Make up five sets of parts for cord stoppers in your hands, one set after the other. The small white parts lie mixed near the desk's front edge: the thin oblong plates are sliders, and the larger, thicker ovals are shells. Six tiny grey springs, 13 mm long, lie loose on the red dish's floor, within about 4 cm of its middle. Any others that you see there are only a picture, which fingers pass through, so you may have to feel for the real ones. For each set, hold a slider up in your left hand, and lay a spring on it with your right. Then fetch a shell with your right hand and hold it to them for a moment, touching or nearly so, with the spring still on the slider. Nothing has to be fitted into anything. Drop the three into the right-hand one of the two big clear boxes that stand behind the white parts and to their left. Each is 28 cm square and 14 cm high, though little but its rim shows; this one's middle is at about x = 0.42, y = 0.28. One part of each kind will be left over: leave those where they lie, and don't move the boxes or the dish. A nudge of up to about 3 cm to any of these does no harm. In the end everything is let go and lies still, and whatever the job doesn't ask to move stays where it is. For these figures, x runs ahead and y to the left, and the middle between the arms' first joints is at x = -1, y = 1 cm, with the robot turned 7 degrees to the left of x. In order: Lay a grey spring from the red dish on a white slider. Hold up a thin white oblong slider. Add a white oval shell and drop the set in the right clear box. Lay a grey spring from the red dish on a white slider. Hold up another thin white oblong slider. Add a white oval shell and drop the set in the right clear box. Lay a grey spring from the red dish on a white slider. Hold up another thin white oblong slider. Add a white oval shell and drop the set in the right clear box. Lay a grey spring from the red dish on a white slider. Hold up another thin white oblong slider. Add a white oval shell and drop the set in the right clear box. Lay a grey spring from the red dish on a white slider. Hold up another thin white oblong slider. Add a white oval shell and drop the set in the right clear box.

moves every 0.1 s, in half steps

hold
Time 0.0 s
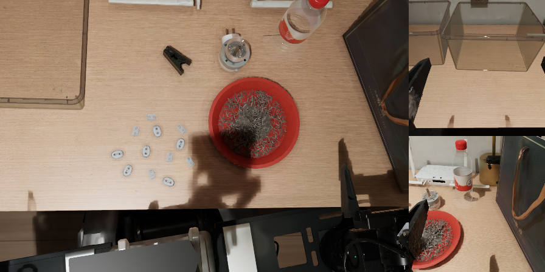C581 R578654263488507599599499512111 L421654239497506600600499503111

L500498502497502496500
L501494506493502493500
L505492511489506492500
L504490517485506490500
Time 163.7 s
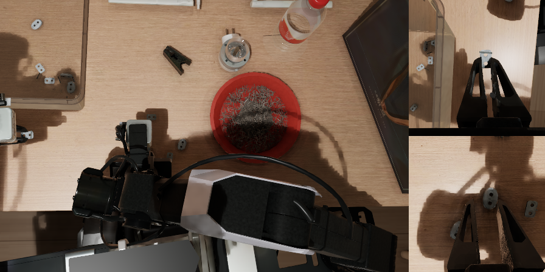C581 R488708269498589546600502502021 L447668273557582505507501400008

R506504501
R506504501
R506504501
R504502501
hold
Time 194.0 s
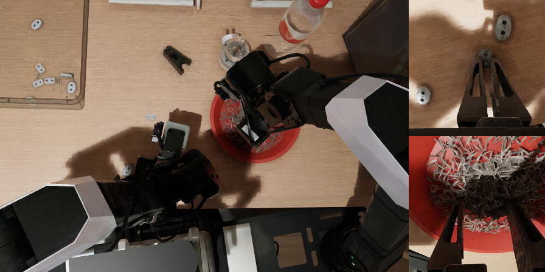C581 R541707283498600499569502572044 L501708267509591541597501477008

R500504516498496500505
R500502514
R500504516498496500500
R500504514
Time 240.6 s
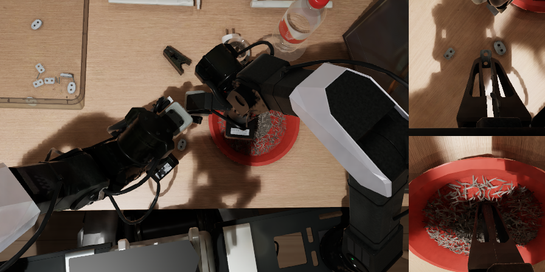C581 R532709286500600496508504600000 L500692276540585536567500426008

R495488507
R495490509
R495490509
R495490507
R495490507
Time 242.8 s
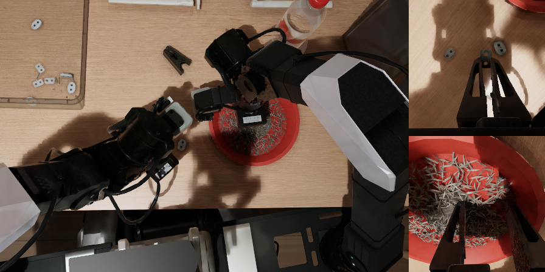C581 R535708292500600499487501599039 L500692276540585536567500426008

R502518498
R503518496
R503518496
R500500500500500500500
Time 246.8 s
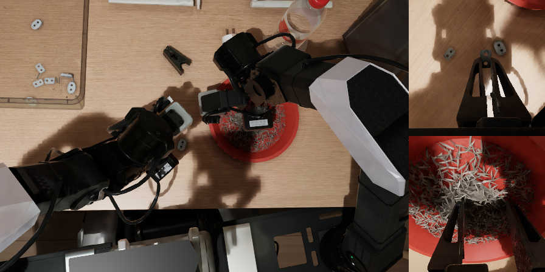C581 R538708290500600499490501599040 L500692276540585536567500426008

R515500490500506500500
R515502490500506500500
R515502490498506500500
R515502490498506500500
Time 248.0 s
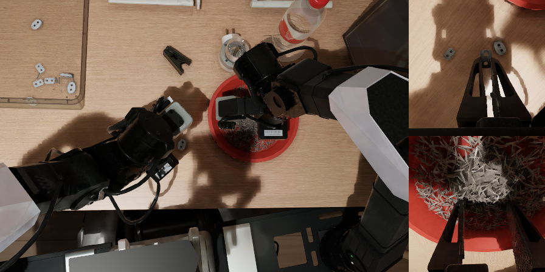C581 R545708286500600499499501600040 L500692276540585536567500426008

R513502490
R515502490500506500500
R515502490500506500500
R515500490498506500500
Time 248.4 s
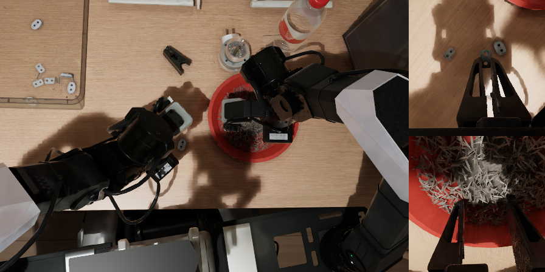C581 R548708285501600499502501600040 L500692276540585536567500426008

R513500490498506500500
R513502490500506500500
R514502488500506500500
R516502488498506500500
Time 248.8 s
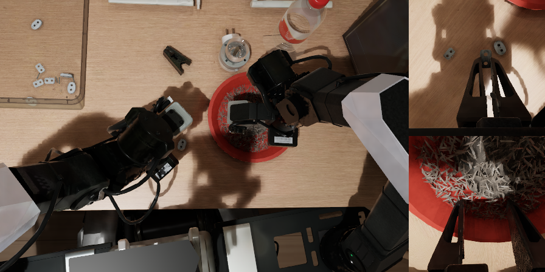C581 R551708283501600499506501600040 L500692276540585536567500426008

R509502493
R504506497
R500510498
R501514496
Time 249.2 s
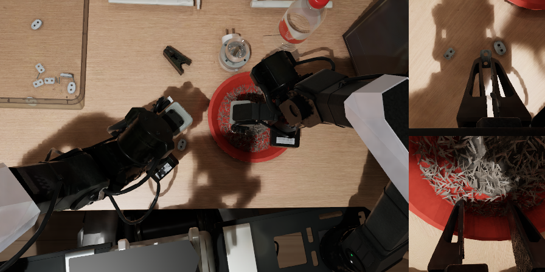C581 R551708283501600499507501600040 L500692276540585536567500426008

R501518496
R501518494
R501518494
R500500500500500500500
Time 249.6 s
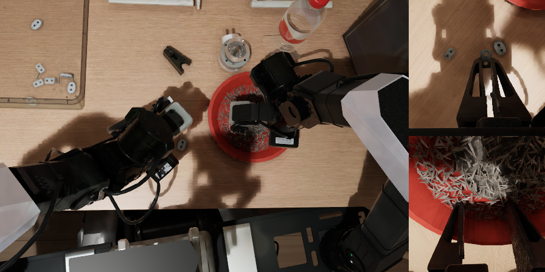C581 R551710283500600500507500600040 L500692276540585536567500426008

hold
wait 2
R500502498500500500495
R500502498500500500495
R500502498500500500491
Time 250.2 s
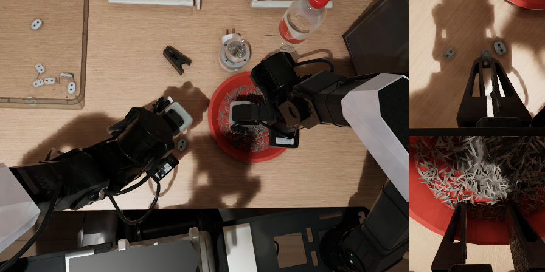C581 R551709283500600500507500600036 L500692276540585536567500426008

R500502500500500500491
R500502500500500500491
R500502500500500500491
R500502500500500500491
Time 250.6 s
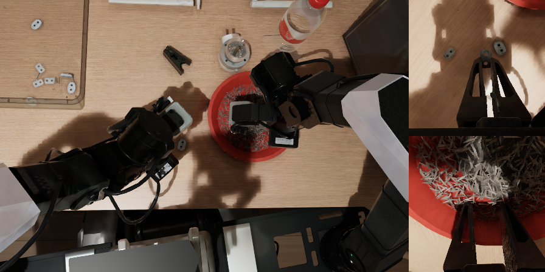C581 R551709283500600499507501600023 L500692276540585536567500426008

R500502500500500500491
R500502500500500500491
R500502500500500500491
R500500500500500500493
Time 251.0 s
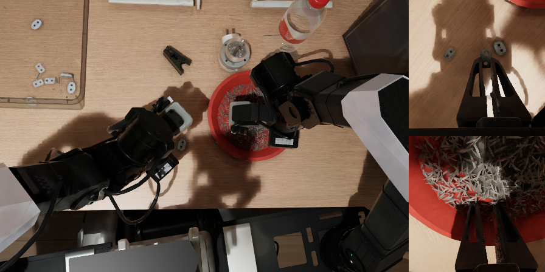C581 R551709283500600499507501600012 L500692276540585536567500426008

R502500500500500500494
R502502500500500500495
R500502502500500500495
R502492502
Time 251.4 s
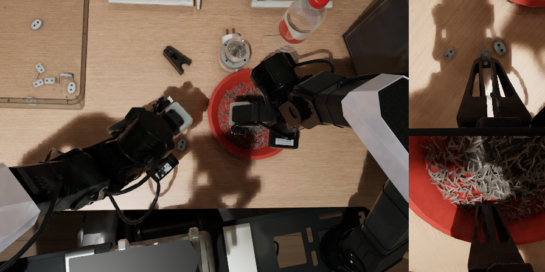C581 R551709283499600499507501600000 L500692276540585536567500426008

R502484502
R502486502
R499490504
R500496502
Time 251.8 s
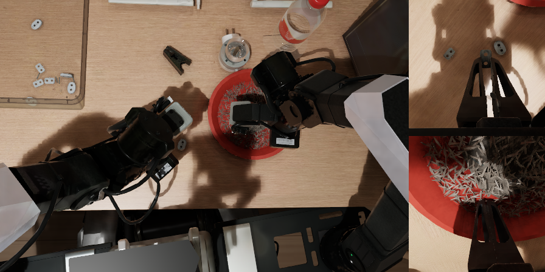C581 R551708283500600499507501600000 L500692276540585536567500426008

R500496502
R500496502
R500496502
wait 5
R494500499500516500525
R488500498500532500525
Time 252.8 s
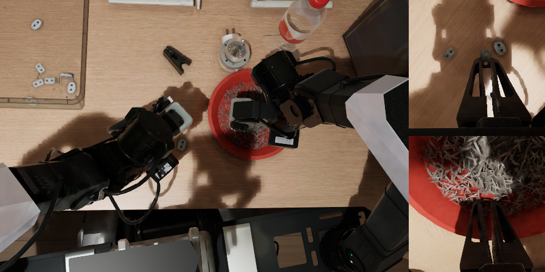C581 R551708283500600499516501599015 L500692276540585536567500426008

R490500499500522500516
R490500499498520500500
R488502496498532500500
R488502498500522500500
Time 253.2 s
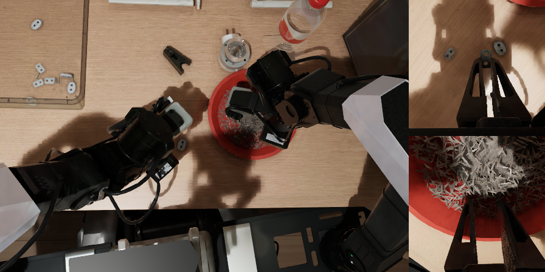C581 R549707283499600499533501594024 L500692276540585536567500426008

R488504496498520500500
R486504498498532500500
R490504497498522500500
R490504497500520500500
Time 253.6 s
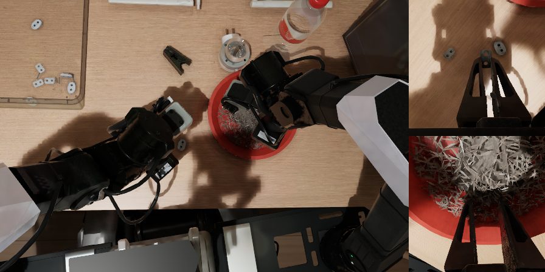C581 R547707283499600499551501586024 L500692276540585536567500426008

R486502496498532500500
R490502497498520500500
R488504496498520500500
R487504494498532500500
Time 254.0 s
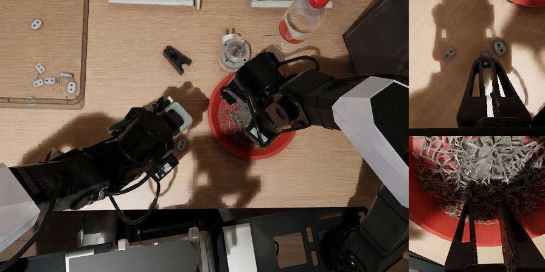C581 R545707282499600499567501574024 L500692276540585536567500426008

R488504496500520500500
R490502497500520500500
R488504496498532500500
R490504497498522500500
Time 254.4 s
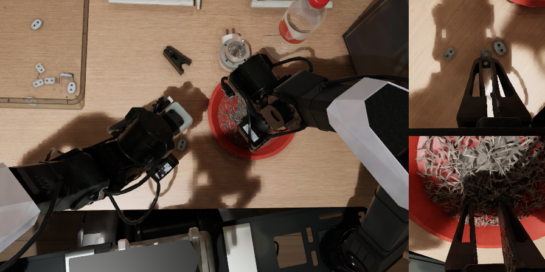C581 R543707282499600499579501561024 L500692276540585536567500426008

R488504496498522500500
R486502496498532500500
R488502496498520500500
R496508497
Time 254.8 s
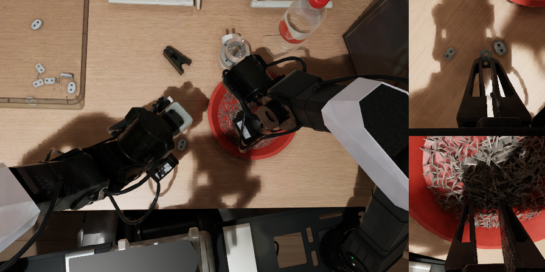C581 R541707282498600499588502547024 L500692276540585536567500426008

R500514498
R500518498
R501518496
R501518494
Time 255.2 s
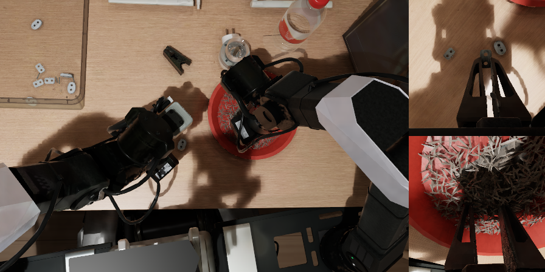C581 R540709282498600499588502547024 L500692276540585536567500426008

R503518496
R500500500500500500500
hold
R500500500
hold
R500502500500500500495
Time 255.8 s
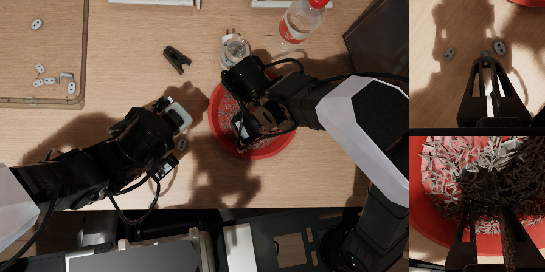C581 R540709282498600499588502547024 L500692276540585536567500426008

R500502498500500500495
R500502498500500500491
R502502498500500500491
R500502500500500500492
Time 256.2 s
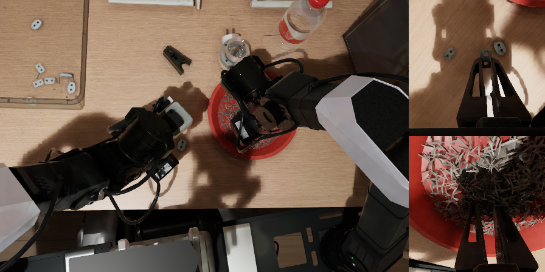C581 R540709282498600500588502547012 L500692276540585536567500426008

R500502498500500500494
R500500498500500500495
R500500498498500500495
R500500500498500500495
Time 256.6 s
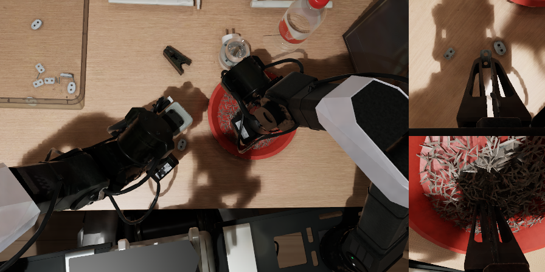C581 R540709282499600500588501547004 L500692276540585536567500426008

hold
R500494500
R500486500
R500486502502500500506
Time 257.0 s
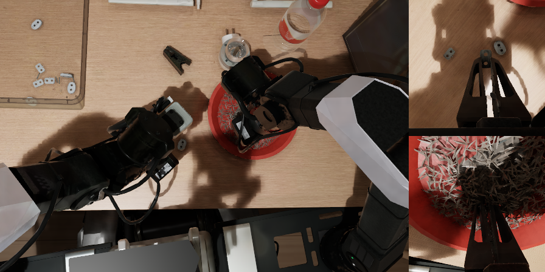C581 R541709282499600499588501547004 L500692276540585536567500426008

R497490504
R498496502
hold
hold
R498496502
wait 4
R498492500
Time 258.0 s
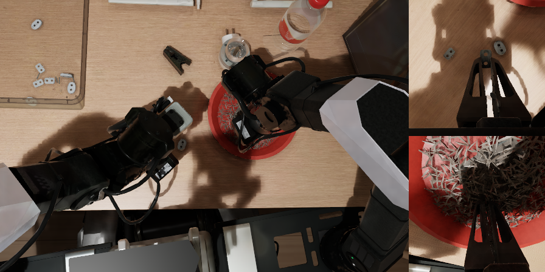C581 R541708282499600500588501547004 L500692276540585536567500426008

R500486500
R496470501495496507500
R494460503490494515500
R485446508487492524500
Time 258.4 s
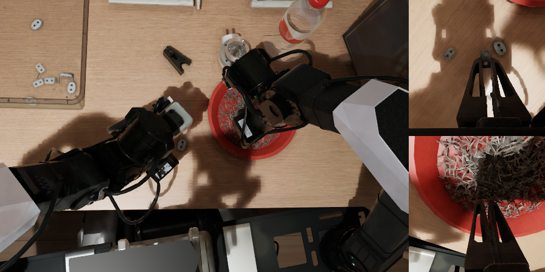C581 R539702281492599494586510550004 L500692276540585536567500426008

R479440509484492530500
R464442513484492532500
R454450514482492530500
R446462515482490530500
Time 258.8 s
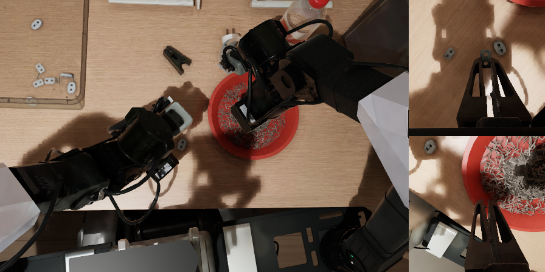C581 R531690283471594480577535553004 L500692276540585536567500426008

R442474514480490528500
R438484512478490527500
R434490509476488527500
R437498502478488525500
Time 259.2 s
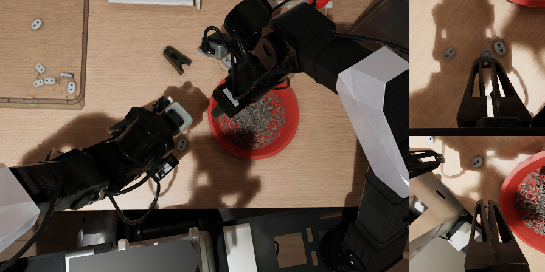C581 R518686284455582464564558551003 L500692276540585536567500426008

R446504499481490522500
R458506494484492516500
R467510494489494511500
R473512490491496507500
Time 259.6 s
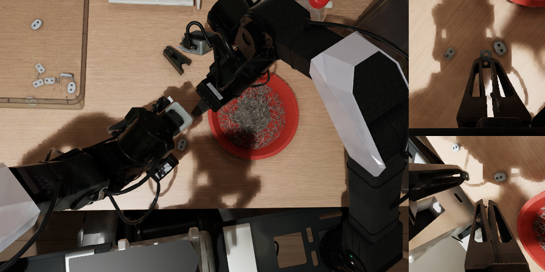C581 R511686284448573455555568548003 L500692276540585536567500426008

R479510489493496507500
R483510492493496505500
R485510494495498505500
R491508495
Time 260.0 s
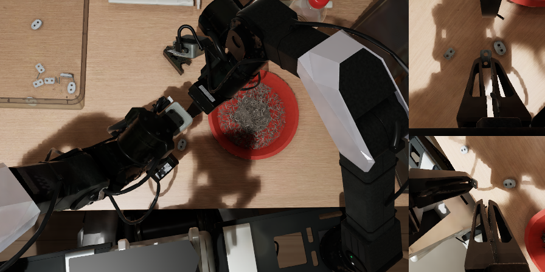C581 R507688282446569451551573546003 L500692276540585536567500426008

R493508493
R493510491
R489510489
R495506493
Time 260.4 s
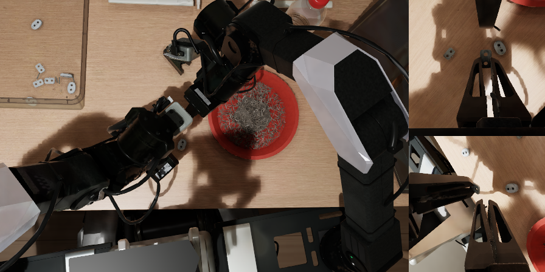C581 R505689281446569451551573546003 L500692276540585536567500426008

R499504496
hold
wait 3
R498502498503494506500
R496502499506490513500
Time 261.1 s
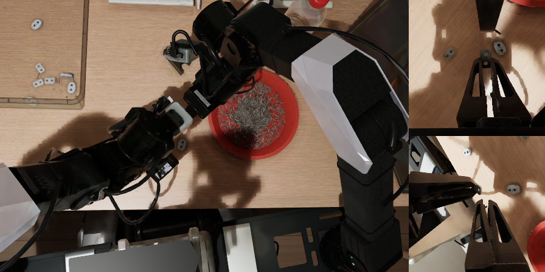C581 R505689280445567451547574549003 L500692276540585536567500426008

R496502499511484522500
R496502499515482526500
R498504498515482526500
R498502500514480528500
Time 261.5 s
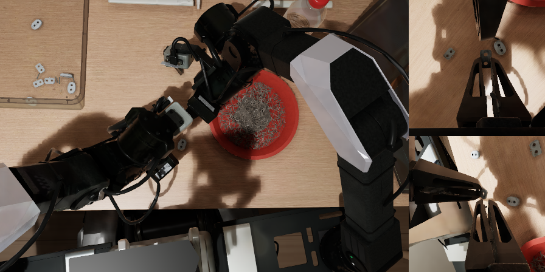C581 R503689280440562449524575562003 L500692276540585536567500426008

R498502500514480528500
R498504500515482526500
R498504500515482526500
R498504500514482528500
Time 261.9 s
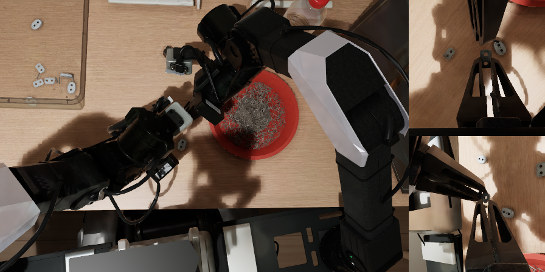C581 R502689279435554447499569572003 L500692276540585536567500426008

R496504499514480528500
R494506497515480526500
R490506497515482526500
R490504497514482528500
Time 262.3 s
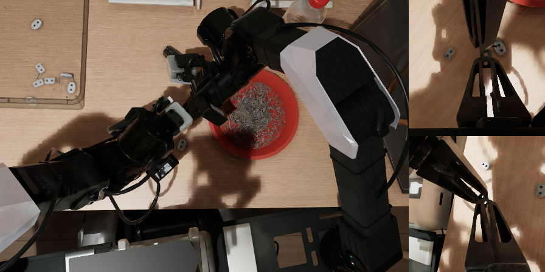C581 R501689279433548444478560577003 L500692276540585536567500426008

R491504495511484524500
R493506495508488517500
R494506497505492509500
R494504497
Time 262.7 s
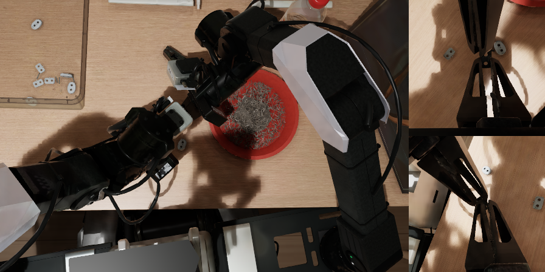C581 R500690278432543441464551578003 L500692276540585536567500426008

R494502497
R495502495
hold
hold
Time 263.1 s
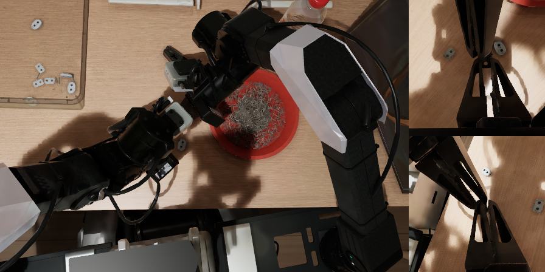C581 R499690278432543441463550578003 L500692276540585536567500426008

hold
hold
R500500500500500500514
R500500500500500500505
hold
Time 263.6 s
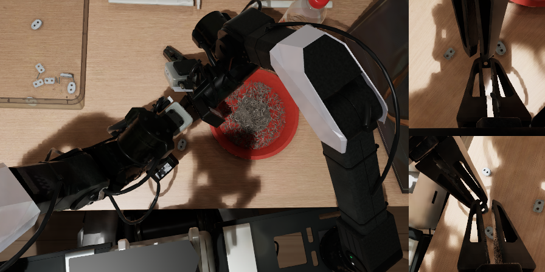C581 R499691278432543441463550578009 L500692276540585536567500426008

hold
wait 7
R502500502
R504498503
R505496505 L498496498500502500500
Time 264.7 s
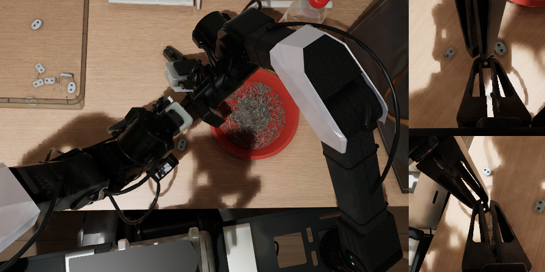C581 R499690277432543440463551578006 L500692276540585536567500426008

R507496507 L498494498500504500500
R509494509504510499500 L494488497500508500500
R512494514507520495500 L490484497500510500500
R517490510513528494500 L484476498502510500500
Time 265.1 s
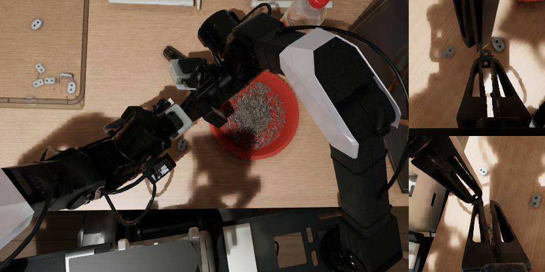C581 R500690279428546447472550582006 L499691275541585533562500422008

R517490508515534492500 L478472497500508500500
R520490503515536492500 L472472496500508500500
R522492501513536492500 L468470498502508498500
R521498497513536490500 L464472499500508498500
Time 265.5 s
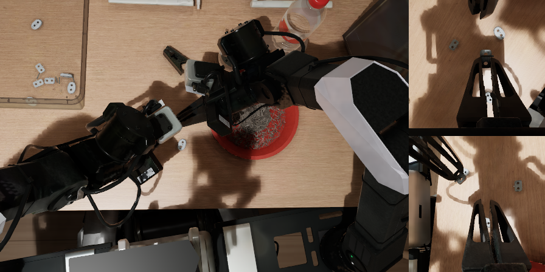C581 R504689281421555472499544590006 L495687273543585529556500417008

R519502492512536487500 L462474501500508500500
R512506485510534487500 L459476503502508500500
R506508483510534489500 L460478501500508500500
R503510480508534487500 L458480500500508500500
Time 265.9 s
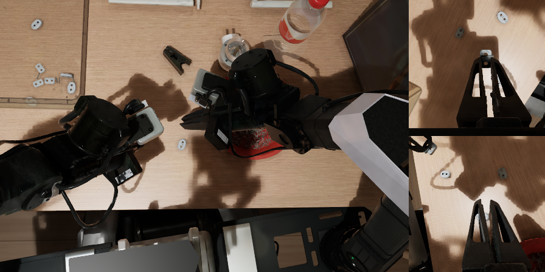C581 R506691280423564498528537589006 L488683273545586526549500413008

R503510478506532487500 L459480505502506500500
R501508478506530487506 L457484504500506500500
R499510480506532485506 L457484502500508498500
R496510481504532484506 L455486504500506500500
